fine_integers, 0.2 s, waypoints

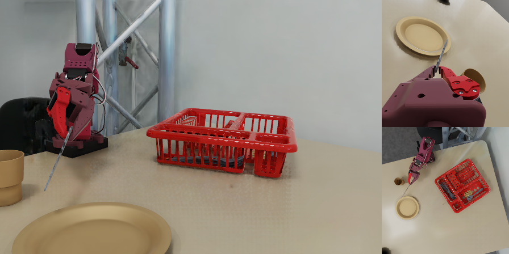R 130 -161 93, 59 -68 -43, -55 -73 41, 3. Camera 534 -484 219, -48 85 -22, 86 50 4
12984,-16058,9292,21729,-4257,10900,287

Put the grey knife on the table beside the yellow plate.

10848,-17241,6011,21673,-6667,10521,58
